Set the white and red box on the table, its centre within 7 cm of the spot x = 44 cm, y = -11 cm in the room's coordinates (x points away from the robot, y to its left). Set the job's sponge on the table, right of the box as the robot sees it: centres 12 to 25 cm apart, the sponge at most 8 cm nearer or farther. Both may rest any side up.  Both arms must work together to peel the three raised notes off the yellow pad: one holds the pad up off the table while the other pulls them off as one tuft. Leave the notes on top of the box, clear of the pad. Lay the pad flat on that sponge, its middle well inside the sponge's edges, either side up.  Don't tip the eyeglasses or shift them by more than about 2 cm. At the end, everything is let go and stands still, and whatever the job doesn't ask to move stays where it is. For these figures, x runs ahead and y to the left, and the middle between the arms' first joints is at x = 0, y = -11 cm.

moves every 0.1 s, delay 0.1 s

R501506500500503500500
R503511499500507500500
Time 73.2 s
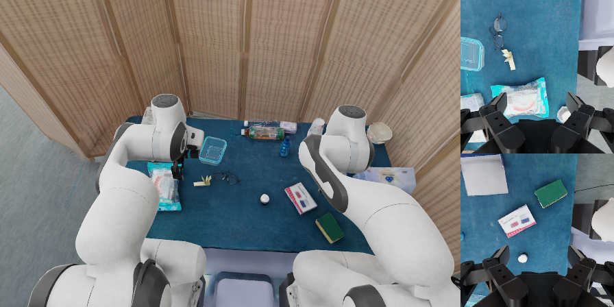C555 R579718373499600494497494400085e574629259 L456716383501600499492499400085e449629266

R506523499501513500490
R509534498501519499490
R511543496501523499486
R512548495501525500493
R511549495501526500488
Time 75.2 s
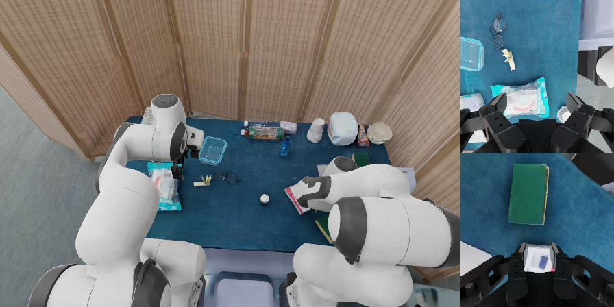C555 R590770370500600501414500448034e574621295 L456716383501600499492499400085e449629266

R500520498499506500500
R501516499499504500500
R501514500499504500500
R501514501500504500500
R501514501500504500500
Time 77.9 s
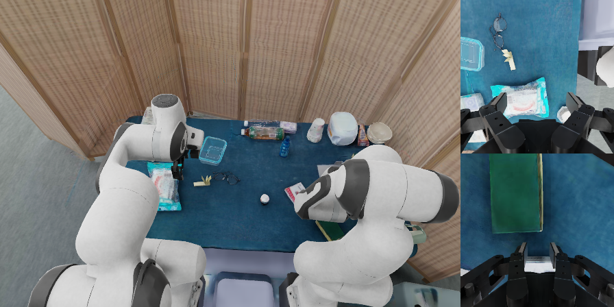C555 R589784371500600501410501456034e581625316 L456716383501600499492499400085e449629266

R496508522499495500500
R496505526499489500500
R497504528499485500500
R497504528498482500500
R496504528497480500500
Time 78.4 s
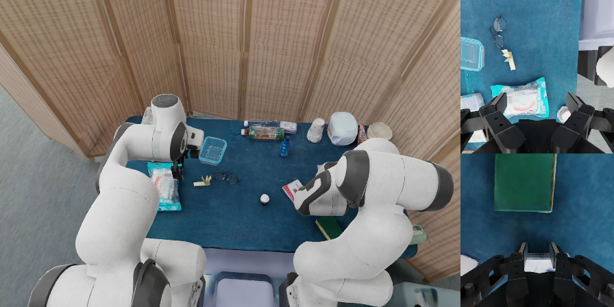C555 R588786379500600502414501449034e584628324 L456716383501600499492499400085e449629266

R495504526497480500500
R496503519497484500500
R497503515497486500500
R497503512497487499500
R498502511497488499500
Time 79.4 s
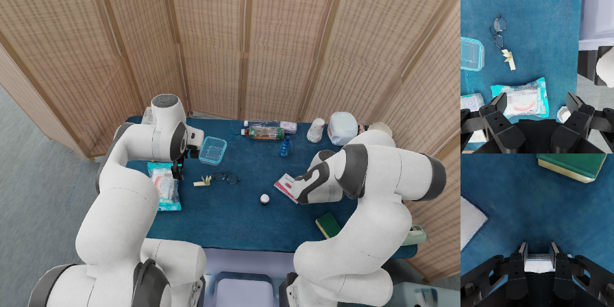C555 R585787392499600502433501426034e586631330 L456716383501600499492499400085e449629266

R499501506497492500500
R500501503497494499500
R501501500497496499500
R502501499498497499500
R502501498498497500500
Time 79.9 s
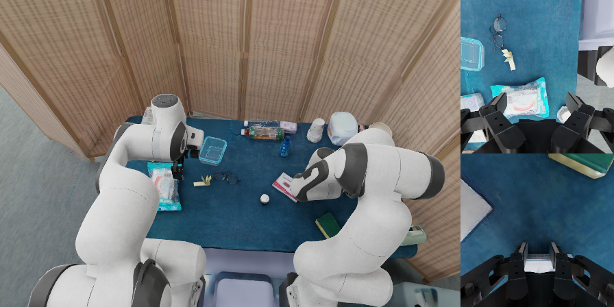C555 R584787394499600502436501423034e586631331 L456716383501600499492499400085e449629266

R502501498498497500500
R502500498498498500500
R502500499
hold
hold
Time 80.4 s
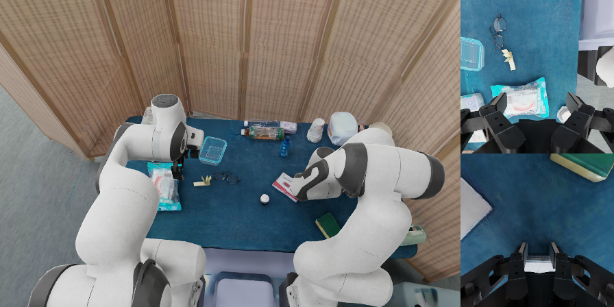C555 R585787393500600500438500421034e586631331 L456716383501600499492499400085e449629266

hold
hold
hold
hold
hold
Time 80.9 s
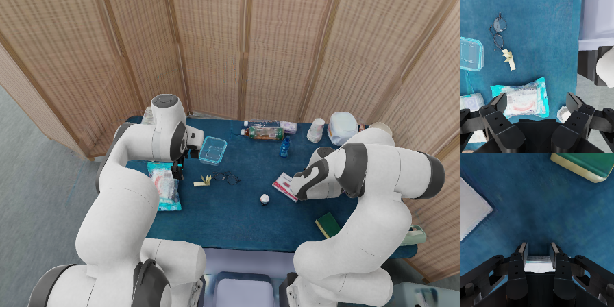C555 R585787393499600500438499421034e586631331 L456716383501600499492499400085e449629266

hold
R496499505500498500500
R492498511500497500500
R489499517500492500500
R486500522500487500500
R483502524500483500500
R482503525500481500500
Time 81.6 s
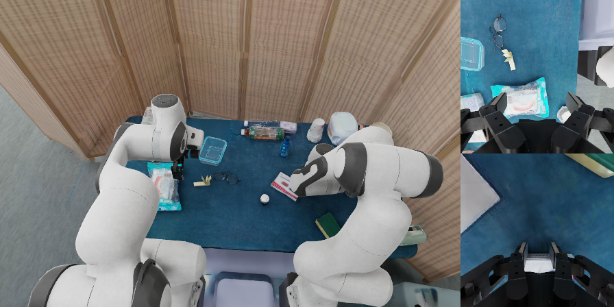C555 R583787397499600500444499417034e586632332 L456716383501600499492499400085e449629266

R480503525500479499500
R479503525500479499500
R476503524500478499500
R473502522500478499500
R469502520500479499500
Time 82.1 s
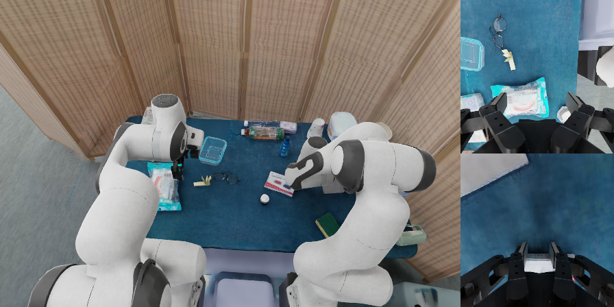C555 R577787406499600500466499406034e586634337 L456716383501600499492499400085e449629266

R465501517500479499500
R462500513500481499500
R460500509500484499500
R459500504500488499500
R459500500500491498500
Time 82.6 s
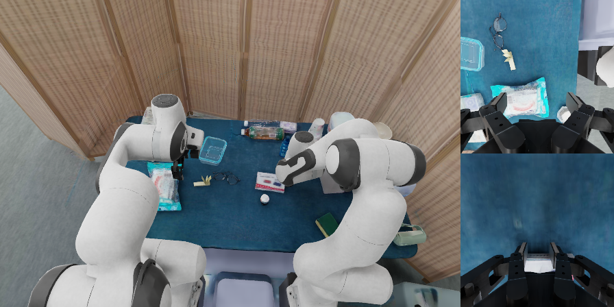C555 R564787411498600499488499401034e583636340 L456716383501600499492499400085e449629266

R462500497500495498500
R465500495
R480493496
R493487498
R504481500
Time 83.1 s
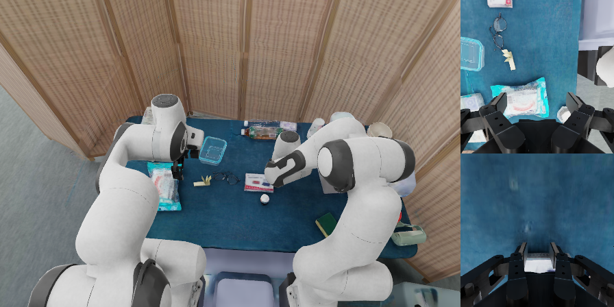C555 R552786410498600498495498400034e579636340 L456716383501600499492499400085e449629266

R510476501
R511470497501504498500
R511466493501504498500
R513460486501507497500
R516455479501509496500
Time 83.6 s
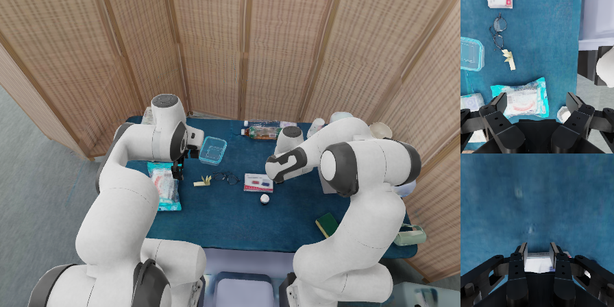C555 R555780411499600498490498400034e579633336 L456716383501600499492499400085e449629266

R517457477501509496500
R524464470500512495506 L499506503500499498500
R530471464500515495506 L499513506500499497500
R531479464500515495505 L498517508500498496500
R534485461500517494509 L498529513500497493487
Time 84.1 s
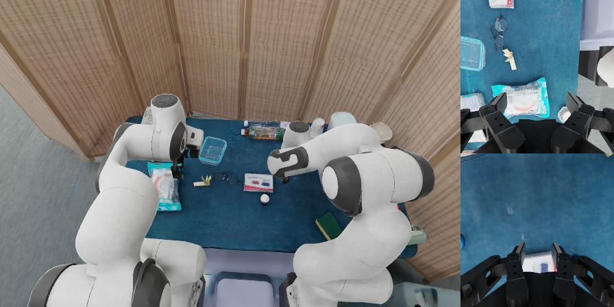C555 R562768403502600496476497403040e576626322 L456716384501600500493500400085e449628267

R536489460499519494509 L497540517500497491487
R534492462499518494507 L497543517499497490491
R535493462500519494508 L496547518499497489491
R536493462500519494508 L497549520499497489491
R534493463500519494507 L497546520500497489493
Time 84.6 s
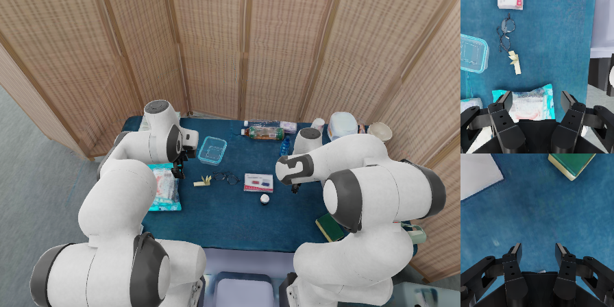C555 R572767392505600492459495409053e574624312 L455727390510599501498501400066e448625276

R535493462500519494508 L498547520500497489491
R536493462500520494508 L498548521500497489491
R533493464500519494505 L499546520500498490494
R534493463500519494508 L498548521499498490491
R535493462500519494508 L497548522499498490491
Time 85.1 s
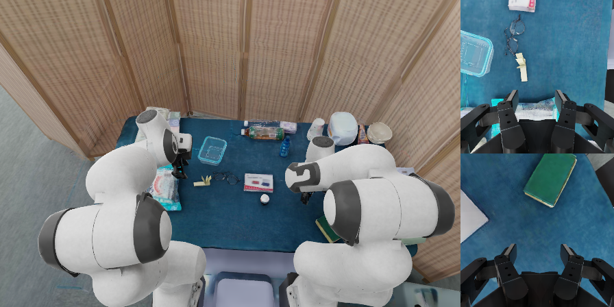C555 R584767379508599487438495421067e573622304 L454744397525597502503502400051e447622295

R533493464500518494506 L496545523500498490494
R534494463500519494508 L495547525500498491493
R535495463500520493508 L496549525500497491493
R533496465500519493505 L496547524500498493500
R531501468499517493500 L498547520500499494500
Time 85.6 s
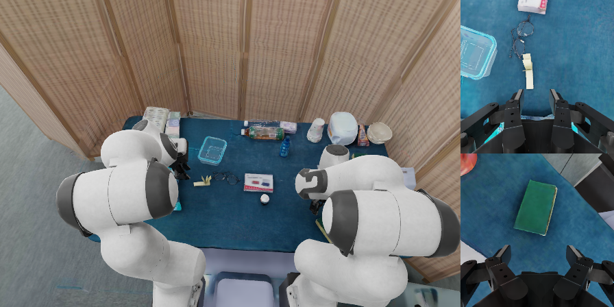C555 R594767368508598483424495435081e571622298 L454757403537593504508501400038e447622312

R528505472499515493500 L500544516500499496500
R524507476499513494500 L501539513500500497500
R520508480500511495500 L501534510500500498500
R517507485501509495500 L501528509
R512505490501506496500 L501520508
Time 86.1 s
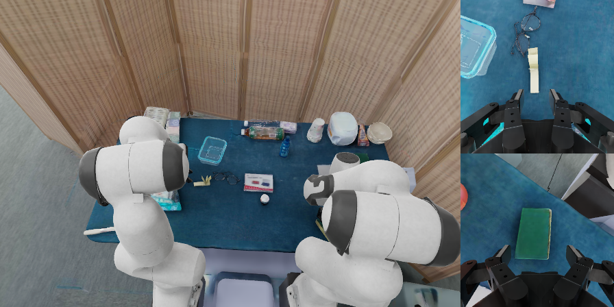C555 R602769358508597478413496450081e571622296 L454771406542591504510500401038e450626328

R509507494502504496500 L502517506
R508509496502504496500 L502515506501500499500
R507511496502504496500 L503516505
R507512496501504497500 L502516504
R506512497501504497500 L502517503
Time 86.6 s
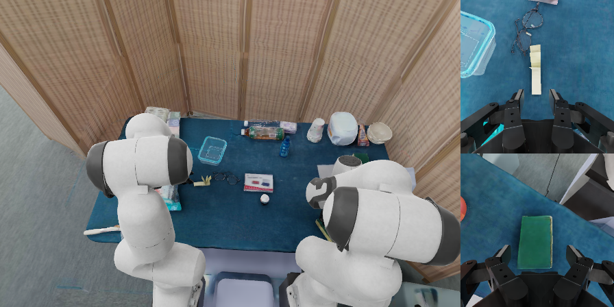C555 R604771356509597477412497453081e572622297 L455774407543590505511500401038e451628333

R506512497502504497500 L502517504
R505509499502503497500 L501514504
R504507500502502497500 L500511504
R503505501502501498500 L499508504
R503503502502501497500 L499507503
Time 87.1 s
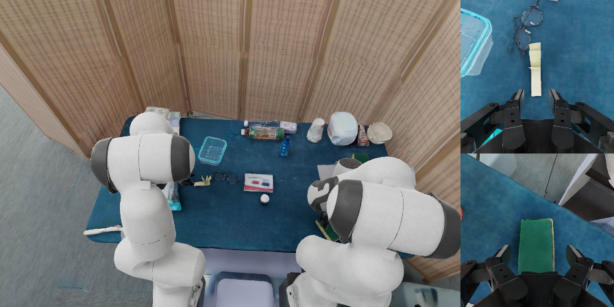C555 R605773355508597476410497456081e574622300 L456777407543590504511500401038e452629336

R503502502503501497500 L499506502
R503502502503501497500 L500504501
R502502501 L500502501
R501502499
R500501498
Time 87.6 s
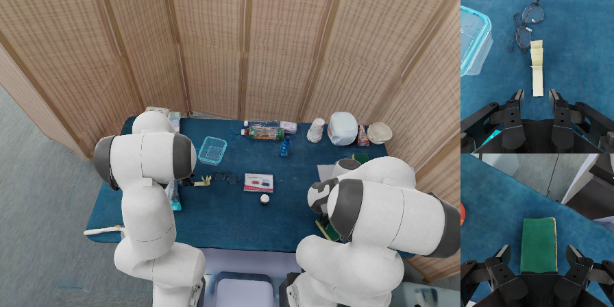C555 R606774355510597478410500457081e574622301 L456779408543590505510500401038e453630337

hold
hold
hold
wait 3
L503504499
L506509499
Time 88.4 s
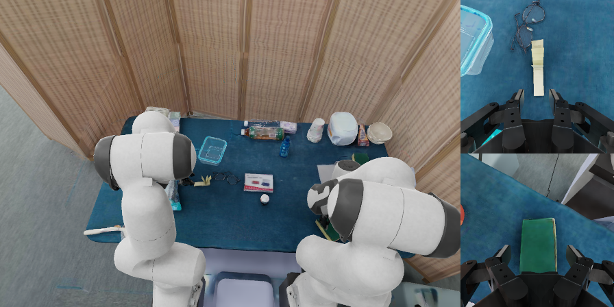C555 R605774355510597478410500457081e575622301 L456779408543590505510500401038e453631338

R500508501500502500500 L509515498500499499500
R500517502500504500500 L511521497
R500526502499504501500 L509523497
R498534501499504502500 L506523498
R496536502498503502500 L503520501
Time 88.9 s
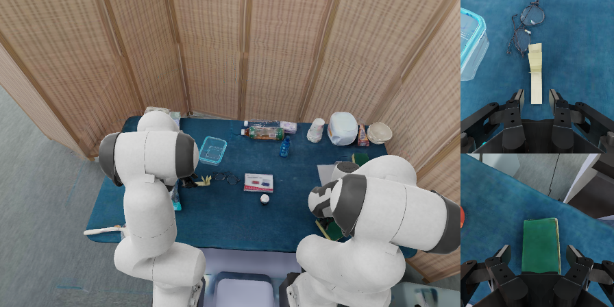C555 R606777355512597479409502459081e577622304 L459783407545589506511501401038e454632341

R496535504498502502500 L501517503
R497526506499502503500 L499512504
R498517507499501503500 L499508503
R500510506 L498505503
R501505506 L498503502
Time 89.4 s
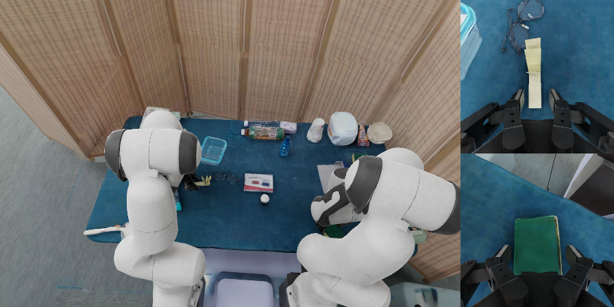C555 R605786354510597477408500460081e586625314 L460788407544589505511500401038e455635345

R501504505 L498503502
R501503505 L499503502
R500503503500501500467 L499503501500500501462
R500503502499501500467 L500502501499500501462
R500502501499501500470 L500501500499500501466
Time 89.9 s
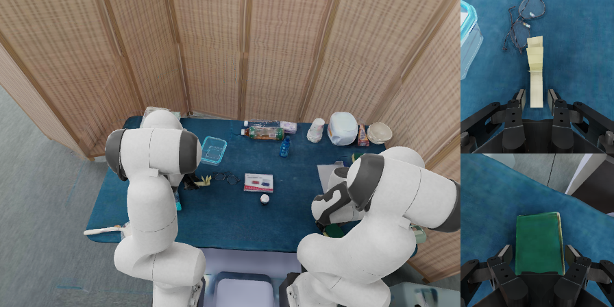C555 R605787356509597477408500461068e588625316 L460788407544590506511501401025e455635345

R500501500500500500479 L500502500499500501475
R500500499500500500488 L501501499499500501484
R500499499 L501501499499500501484
L501501499499500500484
hold
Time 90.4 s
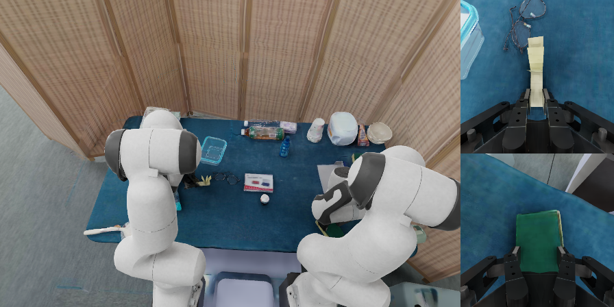C555 R605787356509597477408500461047e587625315 L460788408544590506511501401016e455634344

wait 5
R500493499 L501495499
R500487499 L500488499
R500475499 L501477499
R500465498 L501466499
R499453498 L501452499
R498445497500497498500 L502441497
R497449497500497498500 L502443493
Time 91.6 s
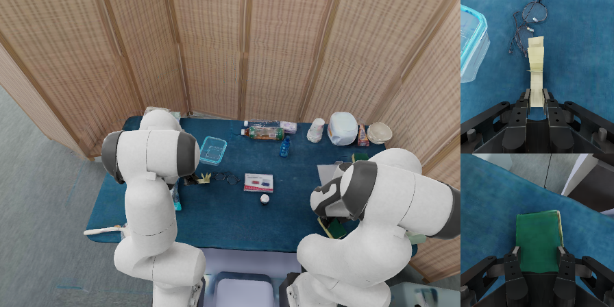C555 R606780357507597477407498463047e582623309 L459782410542591504510500401016e454632341

R497455496500497498500 L503450489
R497470494 L504465486
R496483494 L505478485
R495491494 L505487485
R495496495 L504491487
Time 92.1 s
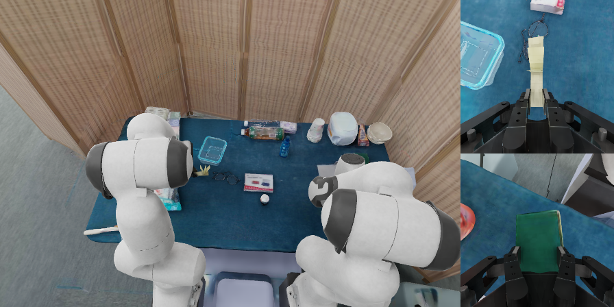C555 R607768357511597477407501462047e570622295 L459770411543590506511501401016e452627330

R494497496 L503492488
R495496497 L502491491
R496496498 L502492494
R498496499 L501494497
R499498499 L501497499
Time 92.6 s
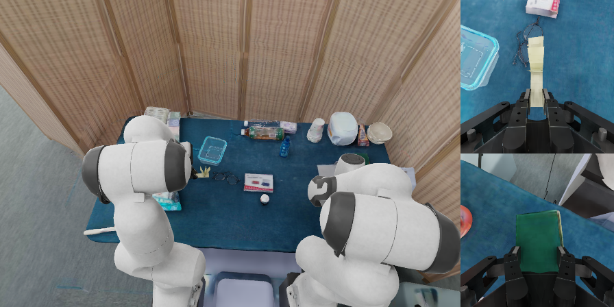C555 R606767356509597477408500461047e569622294 L460768407544590505512500401016e451626327

hold
L500502501
L499503501
L499503502
L499503502
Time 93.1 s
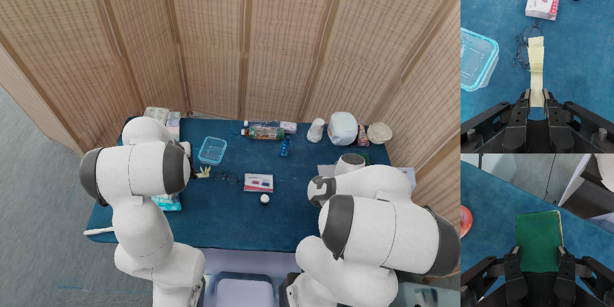C555 R605767355510597477408500461047e569622293 L460767407544590505512500401016e451625326

L499503502
L499503502
L499503502
L499502502
L499501503
L499500503
L499500503
L499500503
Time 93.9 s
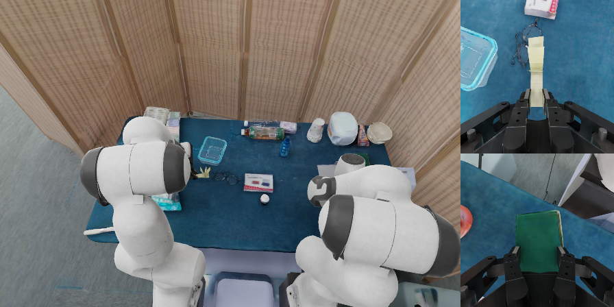C555 R605767355510597477408500461047e569622293 L460768407544590505512500401016e451626326

L499500502
hold
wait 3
R497501506500496500500
R494501510500493500500
R488501520500485500500
